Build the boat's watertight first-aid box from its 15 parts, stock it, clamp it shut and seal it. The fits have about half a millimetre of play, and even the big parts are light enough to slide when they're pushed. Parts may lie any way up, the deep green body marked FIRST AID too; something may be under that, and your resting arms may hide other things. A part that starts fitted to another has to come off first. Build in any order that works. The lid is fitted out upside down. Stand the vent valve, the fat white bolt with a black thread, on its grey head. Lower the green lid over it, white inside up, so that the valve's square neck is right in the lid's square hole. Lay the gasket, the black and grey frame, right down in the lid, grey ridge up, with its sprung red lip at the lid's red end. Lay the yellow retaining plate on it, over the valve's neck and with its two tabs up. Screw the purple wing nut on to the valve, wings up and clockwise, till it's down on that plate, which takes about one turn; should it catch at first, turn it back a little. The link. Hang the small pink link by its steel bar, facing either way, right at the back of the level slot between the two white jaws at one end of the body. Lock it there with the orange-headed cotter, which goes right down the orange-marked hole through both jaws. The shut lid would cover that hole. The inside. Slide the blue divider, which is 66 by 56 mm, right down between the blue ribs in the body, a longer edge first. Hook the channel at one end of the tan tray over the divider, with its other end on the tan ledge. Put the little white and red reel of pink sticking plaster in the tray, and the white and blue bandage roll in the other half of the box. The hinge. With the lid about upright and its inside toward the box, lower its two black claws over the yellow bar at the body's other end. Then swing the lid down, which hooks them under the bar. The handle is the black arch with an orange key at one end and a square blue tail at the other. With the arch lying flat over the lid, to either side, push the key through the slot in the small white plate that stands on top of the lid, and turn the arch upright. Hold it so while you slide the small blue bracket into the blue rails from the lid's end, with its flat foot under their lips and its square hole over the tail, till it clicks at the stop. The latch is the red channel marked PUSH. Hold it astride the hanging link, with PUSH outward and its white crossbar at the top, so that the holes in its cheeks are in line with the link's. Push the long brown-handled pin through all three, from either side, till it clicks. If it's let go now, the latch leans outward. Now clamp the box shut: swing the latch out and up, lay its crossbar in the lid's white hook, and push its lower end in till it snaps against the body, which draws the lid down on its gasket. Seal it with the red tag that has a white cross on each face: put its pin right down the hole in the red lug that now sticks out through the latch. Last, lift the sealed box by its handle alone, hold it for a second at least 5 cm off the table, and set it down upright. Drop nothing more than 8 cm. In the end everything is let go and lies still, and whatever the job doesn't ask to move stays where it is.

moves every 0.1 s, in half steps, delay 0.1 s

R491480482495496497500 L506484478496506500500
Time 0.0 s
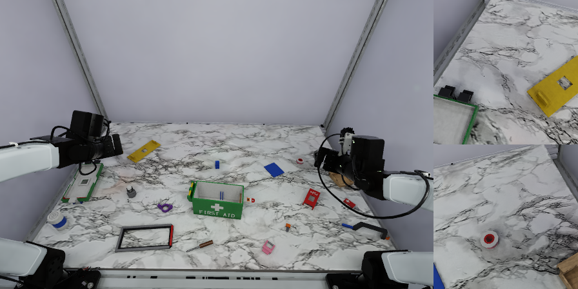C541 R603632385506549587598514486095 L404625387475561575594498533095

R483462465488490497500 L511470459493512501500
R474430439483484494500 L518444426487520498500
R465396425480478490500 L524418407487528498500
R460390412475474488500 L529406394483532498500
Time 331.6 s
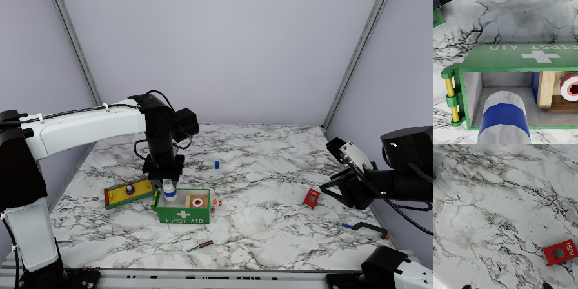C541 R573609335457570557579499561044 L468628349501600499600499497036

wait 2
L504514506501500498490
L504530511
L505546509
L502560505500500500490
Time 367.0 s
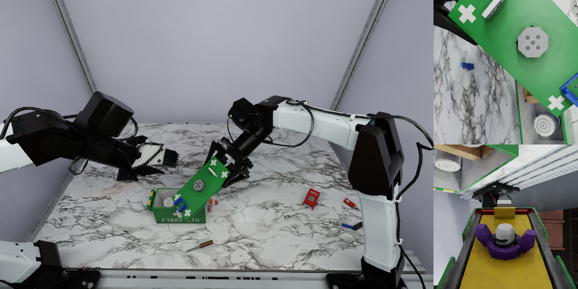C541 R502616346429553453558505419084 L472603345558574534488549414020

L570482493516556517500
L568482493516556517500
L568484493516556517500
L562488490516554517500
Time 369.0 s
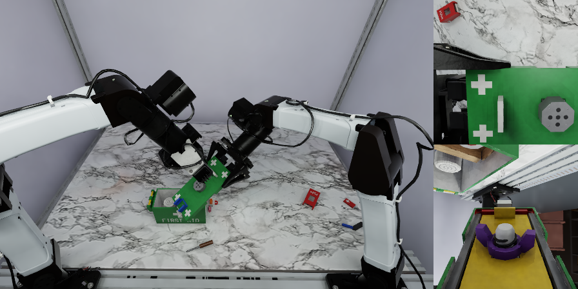C541 R502617346429554454558505419084 L497600344554583513429553453020

L507496495
L504500495
hold
hold
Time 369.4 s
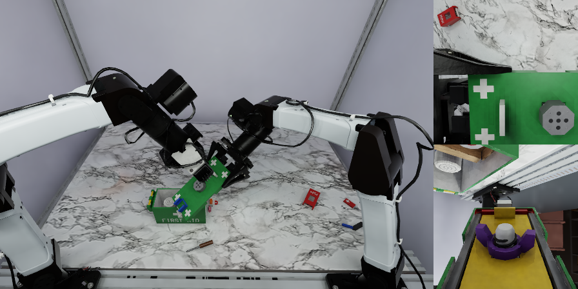C541 R502617346429554454558505419084 L497600344554583511429552453020

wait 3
L513510506501500498500
L524522509502502496500
L523522511
L525528512
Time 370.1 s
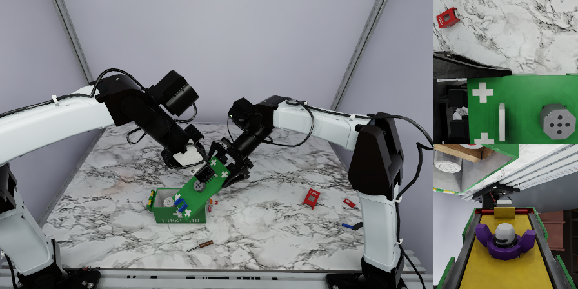C541 R502617346429554454558505419084 L499600344554583510429552453020

L522534510
L517532506
L517534506
L517532506
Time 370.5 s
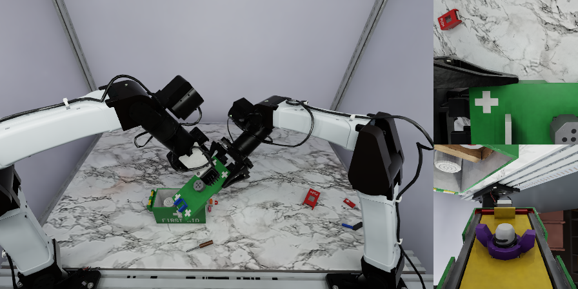C541 R502617346429554454558505419084 L501603345555583510429553454020

L514530507
L514532507
L513532506
L511532505499498502500
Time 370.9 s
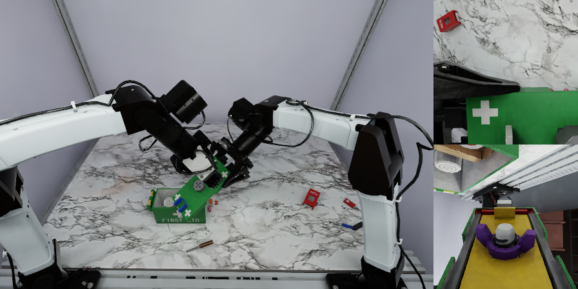C541 R502617346429554454558505419084 L503606345555583510429553455020

L509530504
L506526505
L505522504
L502518505
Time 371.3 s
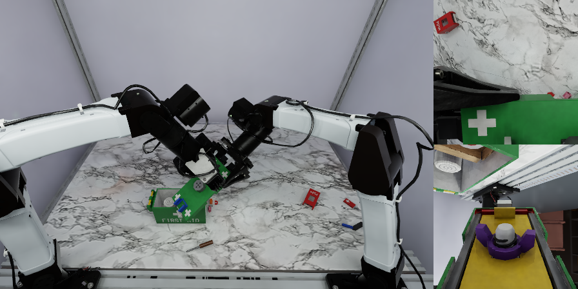C541 R502617346429554454558505419084 L504608345555583509428553455020

L500518504
L500518504
L500518504
L500514504
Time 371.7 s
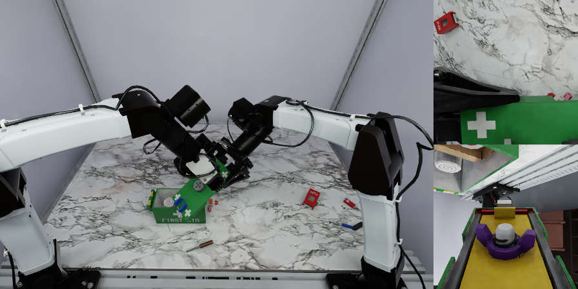C541 R502617346429554454558505419084 L505608345555583509428553455020

L500508504
L500504504
L498502504
hold
